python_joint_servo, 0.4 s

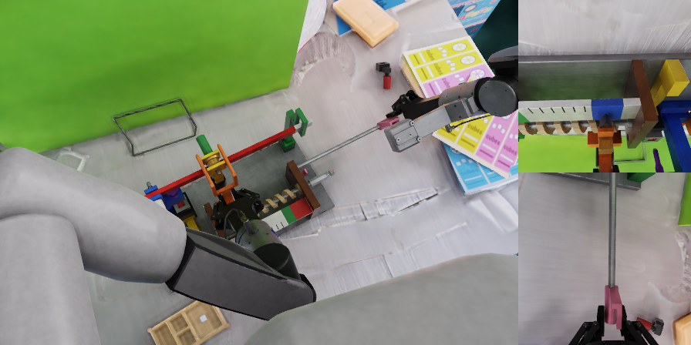R joints -81 120 26 -88 22 -8 10, 421 -327 82, 36 30 -88, 90 13 41, 16. L joints -83 2 139 -109 53 55 -79, 362 38 124, 72 11 -68, -15 99 0, 16. Camera 117 64 928, 32 -11 -94, -32 -95 0
right.servo_j([-1.419, 2.098, 0.460, -1.533, 0.390, -0.139, 0.167])
right.gripper.move(0.016)
left.servo_j([-1.455, 0.036, 2.431, -1.908, 0.929, 0.957, -1.373])
left.gripper.move(0.016)

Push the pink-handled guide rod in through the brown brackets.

right.servo_j([-1.421, 2.103, 0.462, -1.554, 0.392, -0.120, 0.154])
right.gripper.move(0.000)
left.gripper.move(0.000)
